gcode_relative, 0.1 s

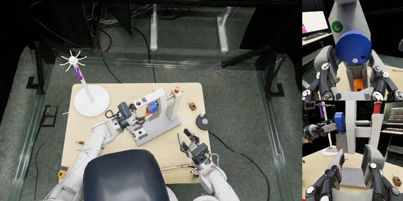R 351 -209 261, 79 54 29, 56 -83 0, 34. L 457 -61 300, 43 -86 26, -88 -47 -11, 66. Camera 17 -44 1255, 44 -3 -90, -1 -100 2

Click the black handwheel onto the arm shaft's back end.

T1 G91 G1 X0.0 Y0.0 Z0.0 A0.0 B0.0 C0.0 S34.7
T2 G91 G1 X1.1 Y-2.8 Z0.1 A0.0 B0.0 C0.0 S24.6
